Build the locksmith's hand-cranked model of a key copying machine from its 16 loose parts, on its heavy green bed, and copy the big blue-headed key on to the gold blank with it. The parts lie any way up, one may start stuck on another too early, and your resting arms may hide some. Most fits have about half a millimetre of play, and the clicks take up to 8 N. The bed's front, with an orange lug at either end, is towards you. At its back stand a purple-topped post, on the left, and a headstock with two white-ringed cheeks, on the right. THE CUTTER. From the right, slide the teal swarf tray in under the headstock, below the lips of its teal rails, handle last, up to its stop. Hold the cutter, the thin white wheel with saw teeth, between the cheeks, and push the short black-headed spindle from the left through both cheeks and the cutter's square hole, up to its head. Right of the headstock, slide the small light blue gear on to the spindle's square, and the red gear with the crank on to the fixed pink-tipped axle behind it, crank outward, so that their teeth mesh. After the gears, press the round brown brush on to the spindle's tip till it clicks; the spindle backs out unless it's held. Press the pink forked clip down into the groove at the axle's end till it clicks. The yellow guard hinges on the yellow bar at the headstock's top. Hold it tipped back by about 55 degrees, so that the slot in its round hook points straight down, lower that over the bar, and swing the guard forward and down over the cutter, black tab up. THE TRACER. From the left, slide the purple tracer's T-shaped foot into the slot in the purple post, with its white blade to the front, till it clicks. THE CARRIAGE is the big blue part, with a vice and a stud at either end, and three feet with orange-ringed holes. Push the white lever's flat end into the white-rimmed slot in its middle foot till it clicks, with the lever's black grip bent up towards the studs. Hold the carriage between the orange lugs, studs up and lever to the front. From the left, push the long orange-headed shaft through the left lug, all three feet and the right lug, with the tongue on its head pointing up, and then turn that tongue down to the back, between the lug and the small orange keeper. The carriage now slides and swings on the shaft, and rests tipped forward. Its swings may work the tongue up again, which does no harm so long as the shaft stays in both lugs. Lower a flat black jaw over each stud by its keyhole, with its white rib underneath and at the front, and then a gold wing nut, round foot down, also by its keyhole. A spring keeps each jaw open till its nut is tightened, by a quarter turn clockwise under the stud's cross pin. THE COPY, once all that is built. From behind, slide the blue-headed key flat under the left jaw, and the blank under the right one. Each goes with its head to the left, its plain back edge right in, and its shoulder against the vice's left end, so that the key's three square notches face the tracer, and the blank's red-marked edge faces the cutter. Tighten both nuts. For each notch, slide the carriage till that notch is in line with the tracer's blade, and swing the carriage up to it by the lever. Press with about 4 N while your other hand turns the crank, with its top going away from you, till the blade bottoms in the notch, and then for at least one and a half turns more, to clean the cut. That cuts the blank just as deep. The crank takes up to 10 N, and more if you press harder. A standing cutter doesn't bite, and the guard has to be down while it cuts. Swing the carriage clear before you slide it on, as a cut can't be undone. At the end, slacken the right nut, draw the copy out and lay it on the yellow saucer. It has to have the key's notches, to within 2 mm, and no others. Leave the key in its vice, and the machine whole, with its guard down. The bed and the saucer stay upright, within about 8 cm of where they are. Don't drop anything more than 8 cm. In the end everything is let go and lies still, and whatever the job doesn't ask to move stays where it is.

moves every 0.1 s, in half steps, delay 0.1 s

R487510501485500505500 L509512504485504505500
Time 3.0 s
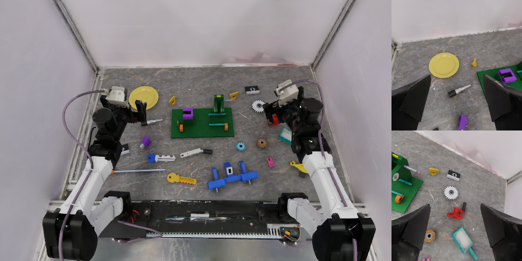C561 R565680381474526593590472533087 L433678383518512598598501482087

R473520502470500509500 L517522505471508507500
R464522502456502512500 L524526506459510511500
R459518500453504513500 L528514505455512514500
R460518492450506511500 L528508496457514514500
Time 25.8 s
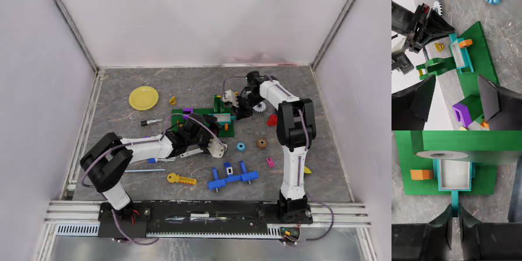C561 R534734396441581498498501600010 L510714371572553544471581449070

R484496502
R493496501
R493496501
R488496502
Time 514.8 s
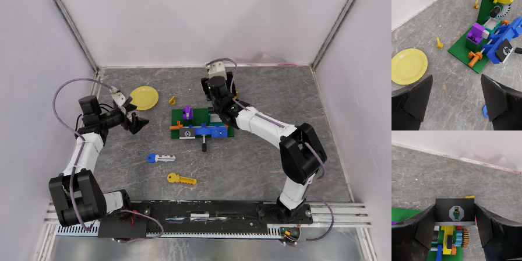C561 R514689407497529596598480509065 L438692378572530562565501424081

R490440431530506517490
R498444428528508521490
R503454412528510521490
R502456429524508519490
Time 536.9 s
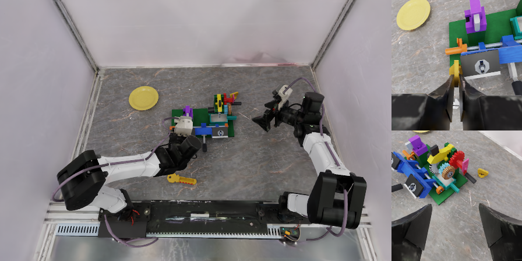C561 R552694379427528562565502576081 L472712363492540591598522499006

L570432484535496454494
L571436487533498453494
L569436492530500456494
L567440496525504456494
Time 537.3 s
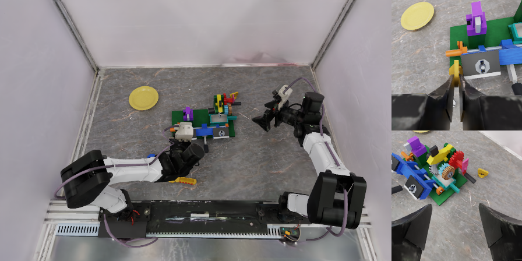C561 R552694379427528562565502576081 L473712361490532594598519504006

L567444500522506459494
L568448505519506460494
L566452508516506461494
L565456510516508463494
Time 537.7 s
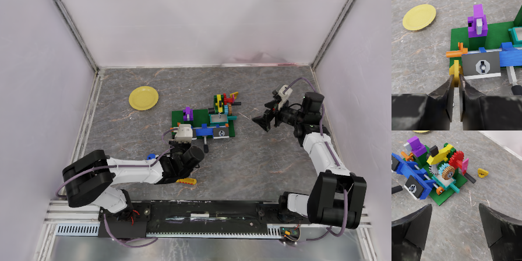C561 R552694379427528562565502576081 L473712360489529595598517507006

L565454510514508462494
L564454508513510464494
L564454508512510466494
L564454508512510466494
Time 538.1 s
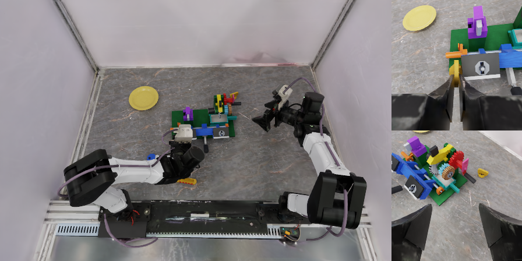C561 R552694379427528562565502576081 L473712361488527595598516507006

L562454507512510466494
L562454507510510465494
L562454507510508465494
L560454506510508465494
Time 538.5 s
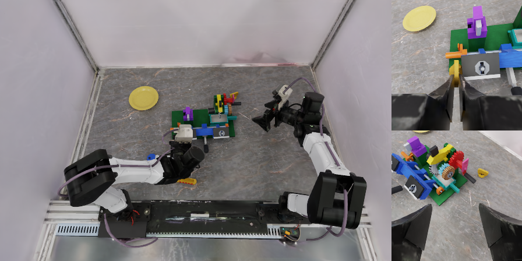C561 R552694379427528562565502576081 L473712361489527596598516507006

L560456508510508465494
L560456508510508465494
L560454508510508465494
L560454508510508465494
L560454508510508465494
L560454508510508465494
L560454508510508465494
L560454508510508465494
L500500500500500500494
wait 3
L491488490
L480478481499500502494
L483462473500500500494
L488446467502500496494
L510444476507498488494
L528440495514494478494
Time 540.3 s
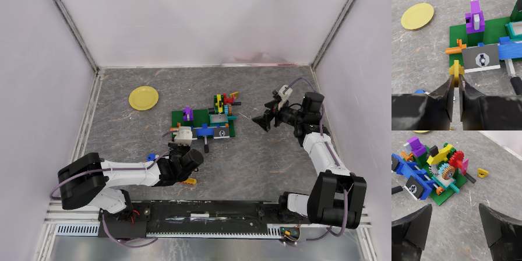C561 R552694379427528562565502576081 L474711356494530595599516501006

L519454510514488482494
L506474518512484488494
L502482520513482490494
L506480522514482488494
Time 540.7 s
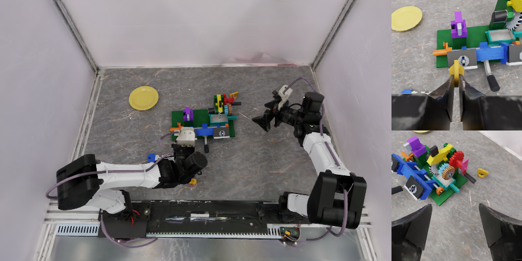C561 R552694379427528562565502576081 L481706354500529596600505498006

L500476522515482491494
L492478525513482495494
L486480529512480497494
L482484532512480498494
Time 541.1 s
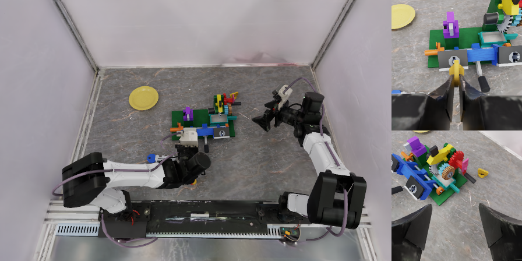C561 R552694379427528562565502576081 L485706354502528596600500498006

L480488533511480500494
L478492532510480502494
L478494532509482504494
L474492530510482507494
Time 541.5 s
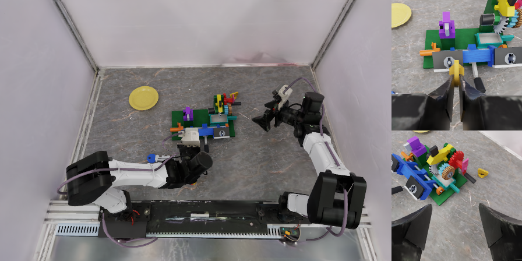C561 R552694379427528562565502576081 L488708355503527596600497498006

L470486529508482506494
L467484527508482506494
L463486526508482508494
L463486526508482508494
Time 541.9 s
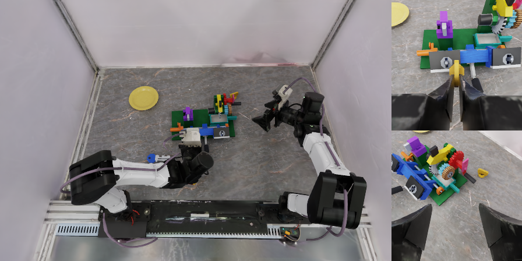C561 R552694379427528562565502576081 L489708356503526596600496498006

L461486525507482509494
L465488522507482509494
L473488512508486508494
L482490506506490507494
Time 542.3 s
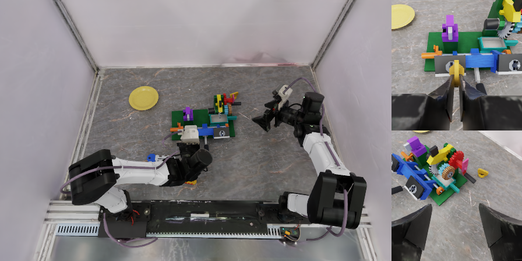C561 R552694379427528562565502576081 L486707358499525597600497502006

L488494502504494506494
L493498501
hold
hold
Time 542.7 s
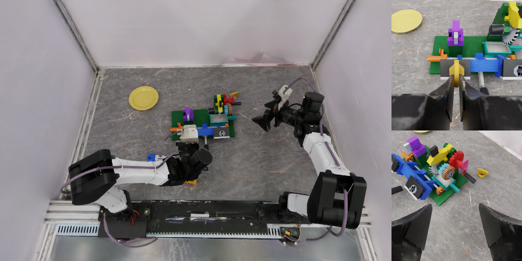C561 R552694379427528562565502576081 L484706359495522597600499506006

L501504498
L503504499
hold
hold
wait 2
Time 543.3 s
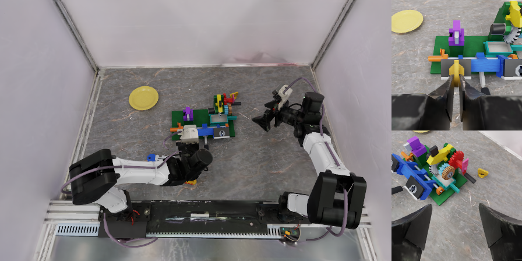C561 R552694379427528562565502576081 L484706359494522597600500506006

hold
L502504501
L504508502496502498494
L503510503
L503510503
L505510504
L507510503
L507510503
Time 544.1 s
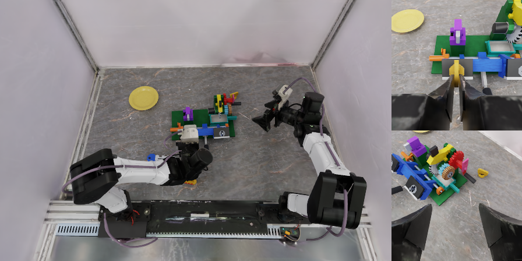C561 R552694379427528562565502576081 L483707359493523597600502507006

L507510505498502495494
L507508505499502493494
L508508506499502493494
L508512508498502495494
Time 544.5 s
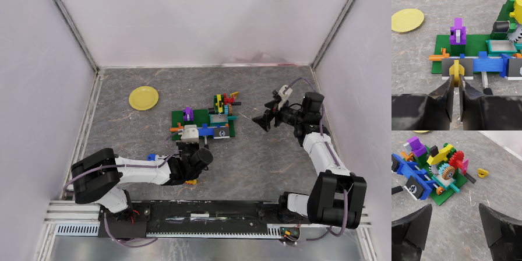C561 R552694379427528562565502576081 L483708360493523597600502507006

L508514508
L504512506
L502510505
L503506503
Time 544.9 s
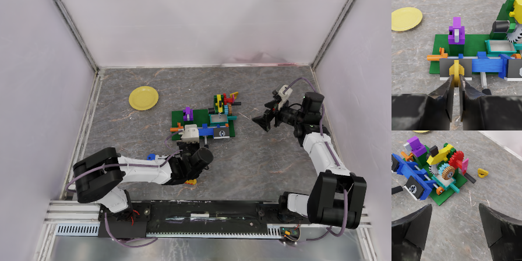C561 R552694379427528562565502576081 L484709360493523597600501507006

L502506501
L502506501
L502506501
L502506501
L502504501
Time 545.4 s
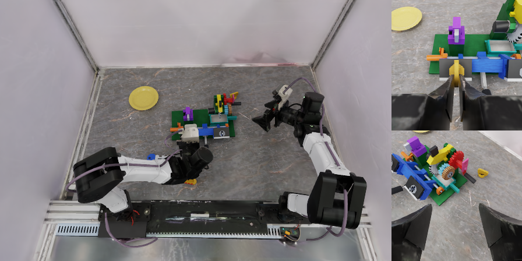C561 R552694379427528562565502576081 L484709361493524597600500507006

L503504499
L501504498
L501504498
L501504498
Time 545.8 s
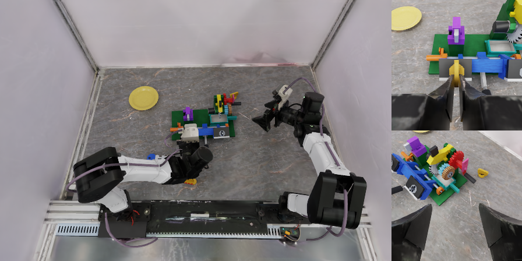C561 R552694379427528562565502576081 L484709361493524597600500507006

hold
hold
hold
L502502501
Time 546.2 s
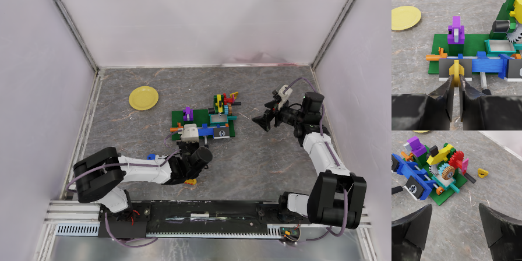C561 R552694379427528562565502576081 L484710361494524597600500506006

L502504501500502500494
L502506501
L501508503
L501508503
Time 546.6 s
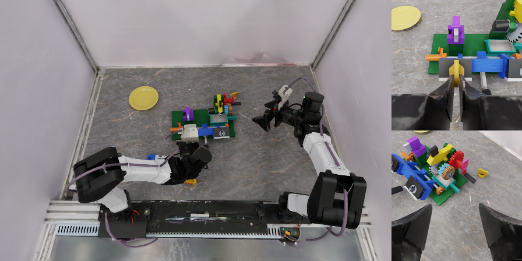C561 R552694379427528562565502576081 L484710361494524597600499506006

L501508503
L500504500
hold
hold
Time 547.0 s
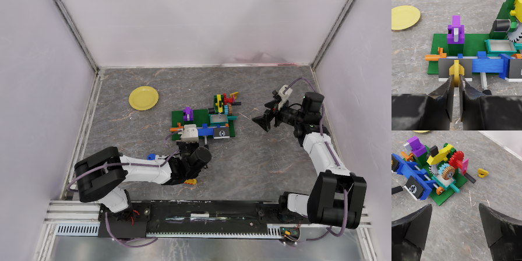C561 R552694379427528562565502576081 L484711361494524597600499506006

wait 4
L500502500500500500517
L500502500500500500517
L500502500500500500516
L496500500
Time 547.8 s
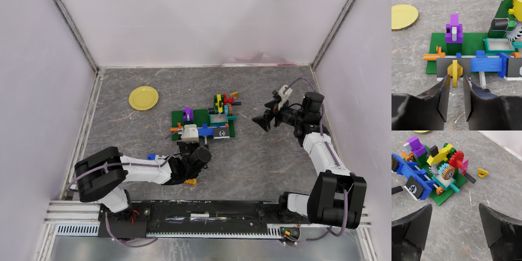C561 R552694379427528562565502576081 L485711361496524597600499504022

L494500499
L494498499
L495498502
L495498502
L496498500
L496496500
L496498500
L496498500
hold
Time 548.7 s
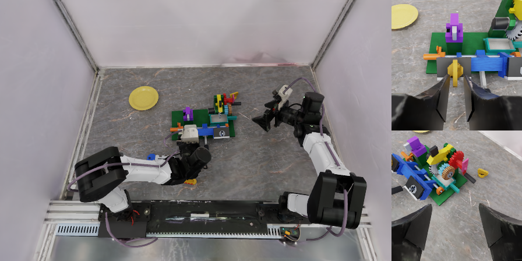C561 R552694379427528562565502576081 L485711361496524597600499505022

hold
hold
hold
hold
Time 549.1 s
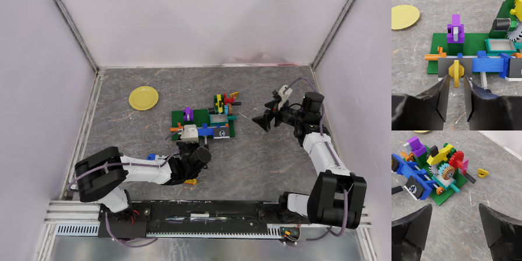C561 R552694379427528562565502576081 L484711361495524597600499506022

R500498522490504498470 L500484480
R498496545482508497470 L499470461497500501500
R498496571474514495477 L500442454
R495506578466518492500 L506410455498502499500
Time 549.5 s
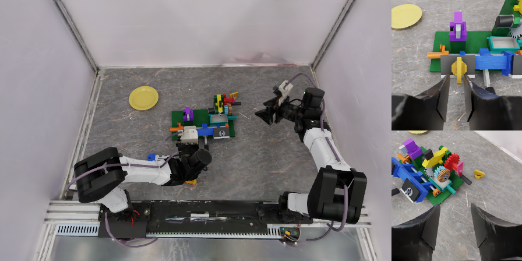C561 R553692385429530563567502574052 L483711359494525597600502506022

R495516563464518493500 L509402469
R493524562462520493500 L498412490494500499500
R492530564460522492500 L486428507486504507500
R489532567459522489500 L481436518479506508500
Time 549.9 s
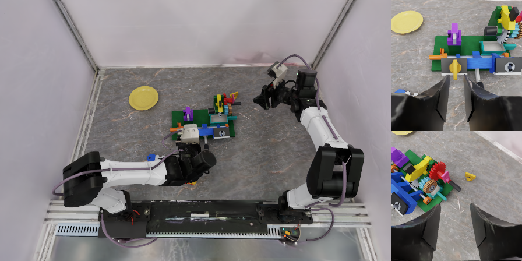C561 R552691398434540564572507569051 L485699355495525597600500505022

R484540569458522486500 L480462531472512505500
R483544567457524484500 L480490537465520507500
R483546556459524485500 L483516534464524509500
R480556552460524481500 L486526533462532508500
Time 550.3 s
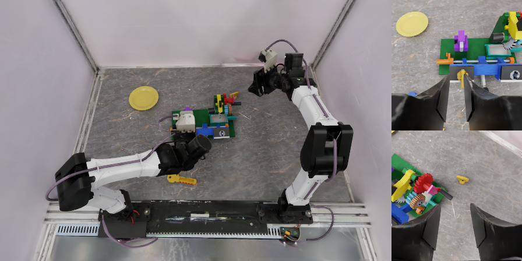C561 R549694412442553562578512562051 L480695361494535593600504505022

R478562547461526479500 L491524531462538503500
R479560539463524480500 L495518528466538499500
R474568535464524478500 L492514529467542495500
R472574530463524474500 L493512527470546494500
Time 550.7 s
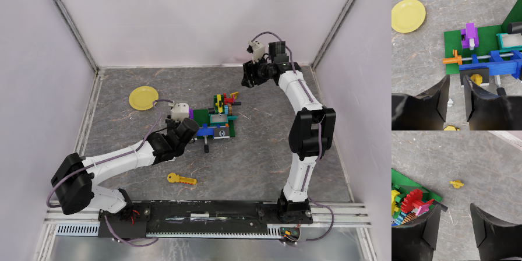C561 R544700423453566559584513553051 L474701368499551586600509496022

R475566522469522476500 L495506522473546491500
R472576514469522471500 L491500522479552487500
R472584504468524469500 L491492522482558481500
R482570501473522471500 L495488517488554482500
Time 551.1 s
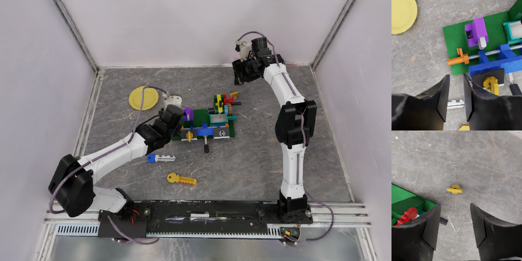C561 R539709430465576554589509545051 L467705373510563577598506482022

R486572492478518475500 L488478519497558477500
R493572482479516478500 L487470516502564475500
R500562485485512485500 L475456518513568471500
R501554492491508490500 L463442521522568468500
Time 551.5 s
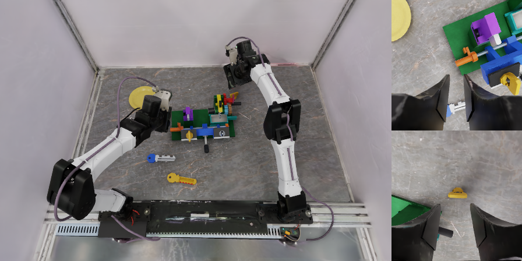C561 R535719432476584549592503539051 L459706378527567569594498466022

R505540489492506492500 L470432509533572468500
R502526490495504496500 L475422502539572469500
R500512496 L479418493547570472500
R497510497 L486416487548564475500
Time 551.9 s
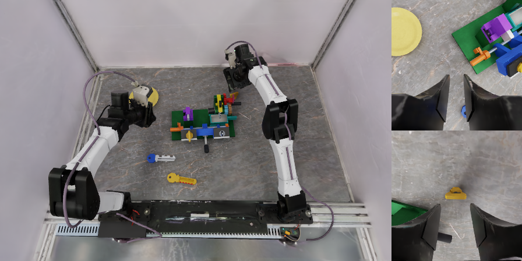C561 R536723431480586547593501537051 L445702382546558567585490449022

R498510495 L498422484546556478500
R498510495 L504432480543548481500
R498510495 L507440479539542484500
R496506494 L504448480536536487500
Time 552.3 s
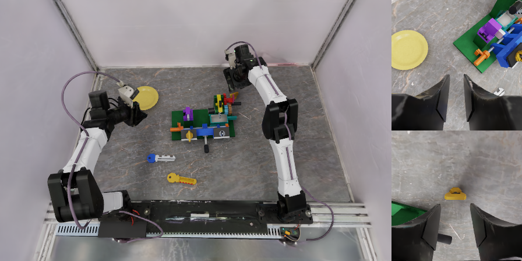C561 R536724431480586547593501537051 L439696381561544566576493435022

R494500498 L503450484533532488500
R496498498 L511454485528528490500
R499492502 L519466486521524492500
R501492503 L523478486516520494500
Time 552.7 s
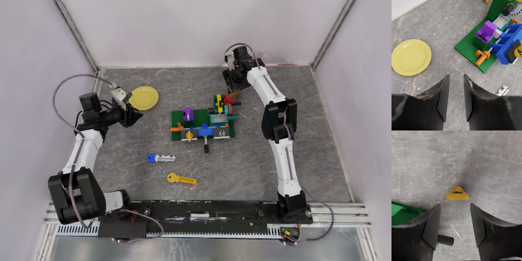C561 R535726430481587546593501536051 L436693381566536566571497430022

R502492501 L523486486514518493500
R502492501 L521490487511516494500
R502492501 L520490489511516494500
R502494501 L519484491511516494500
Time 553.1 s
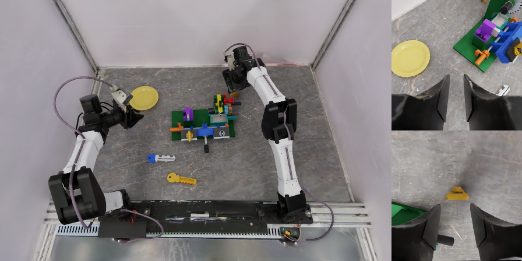C561 R535726430481587546593501536051 L436695380567535565570498429022

R502494501 L519480491511516494500
R502494501 L519480491509514493500
R499494502 L519478491509514493500
R499494502 L519480491509514493500
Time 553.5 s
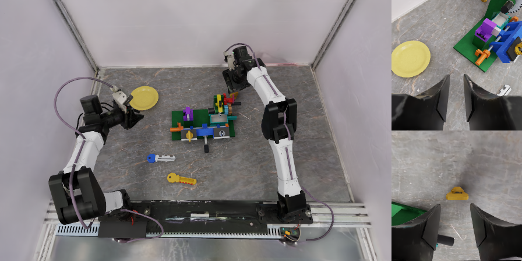C561 R535726430481587546593501536051 L436695380567535565570499428022

R499494502 L519480491509514493500
R500494500 L517480490508514492500
R500494500 L515482491507512494500
R499494502 L512486492504508495500
